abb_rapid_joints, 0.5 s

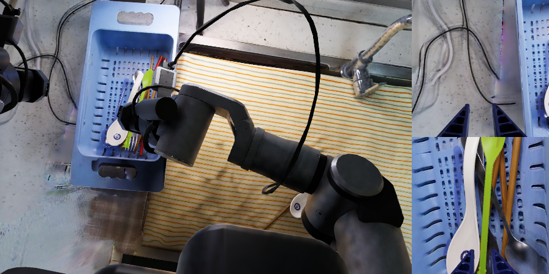R joints -71 -5 63 -73 -52 63 -9, 349 209 25, 21 44 -87, -2 -89 -45, 18. L joints -27 106 -32 -119 85 53 53, 368 392 152, 37 1 -93, 1 -100 0, 24. Camera 133 29 1056, 20 3 -98, 16 -99 0
T_ROB_R: MoveAbsJ [-70.7,-5.2,63.4,-73.3,-51.5,63.0,-8.6], vmax, fine, tool0;
T_ROB_R: g_MoveTo 17.9;
T_ROB_L: MoveAbsJ [-27.3,106.2,-31.9,-118.7,84.6,53.1,53.1], vmax, fine, tool0;
T_ROB_L: g_MoveTo 23.7;

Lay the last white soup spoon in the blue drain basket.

T_ROB_R: MoveAbsJ [-73.2,-11.5,60.5,-87.6,-52.7,72.3,-1.2], vmax, fine, tool0;
T_ROB_R: g_MoveTo 29.8;
T_ROB_L: g_MoveTo 23.8;
